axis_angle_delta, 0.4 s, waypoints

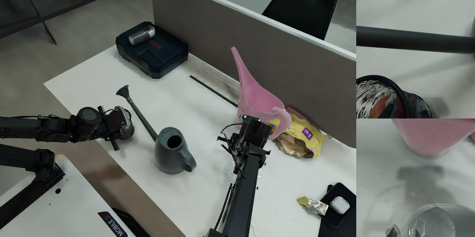R 530 -158 105, 56 23 -79, 37 -93 0, 12. L 296 201 115, 80 -8 -60, -35 -87 -34, 17. Camera 134 -194 732, 43 36 -83, 66 -75 1

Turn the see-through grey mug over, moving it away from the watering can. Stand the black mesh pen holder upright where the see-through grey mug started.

right position: -0.1 0.0 1.9; rotation: 0.42 -0.89 0.20 1.2; gripper: 0.0
left position: 0.0 0.2 1.3; rotation: 0.53 -0.64 0.56 1.3; gripper: 0.0
